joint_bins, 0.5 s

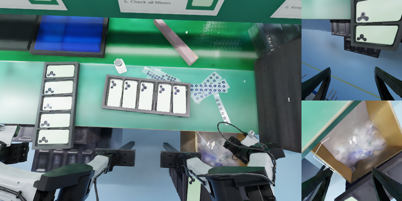R joints -76 93 46 -35 -1 -36, 72 -444 16, 5 -14 -99, -64 -77 8, 76. L joints 81 87 84 -64 -3 77, 49 515 216, 1 39 -92, 7 -92 -39, 82. Camera 149 -7 780, 20 0 -98, 4 -100 0

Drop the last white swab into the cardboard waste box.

131 94 148 77 129 132 198 128 128 128 128 128 128 212
